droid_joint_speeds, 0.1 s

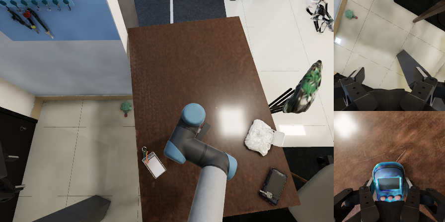R joints -186 -53 88 -125 -90 98, 686 -184 42, 0 0 -100, -97 25 0, 50. L joints -203 -116 117 -90 -91 18, 328 254 307, -2 -1 -100, -66 -75 2, 85. Camera 508 -160 846, 29 11 -95, 35 -94 0

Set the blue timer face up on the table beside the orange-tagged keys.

[-0.03, -0.45, 0.51, -0.03, 0.00, -0.19, 0.89, 0.00, 0.00, 0.00, 0.00, 0.00, 0.00, 0.00]
